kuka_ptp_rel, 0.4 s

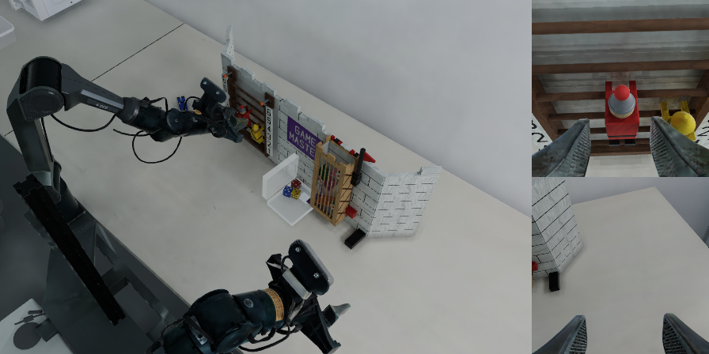R joints -11 32 -42 -3 52 4, 184 -356 293, 79 -21 -57, -27 -96 -1, 53. L joints -33 102 -52 -69 -27 50, 436 143 146, 86 -2 -50, -3 -100 0, 43. Camera -108 -512 1010, 43 43 -79, 70 -71 -1

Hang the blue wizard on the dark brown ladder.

R: GRIP(53.3)
L: PTP_REL {A1 10.28, A2 -7.95, A3 4.13, A4 8.65, A5 16.70, A6 21.96}
L: GRIP(55.3)
